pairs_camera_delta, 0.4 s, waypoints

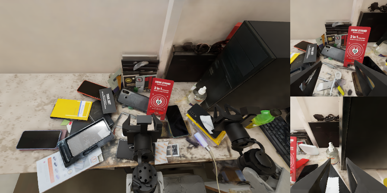R 306 41 493, -4 -73 68, 100 4 9, 41. L -13 79 476, -5 -65 76, 100 1 7, 89. Camera 586, 6 -48 -88

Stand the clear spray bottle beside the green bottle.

R: position x=-41 y=+5 z=+4 rotation rx=+1.3 ry=+2.1 rz=+0.5 grip=-1
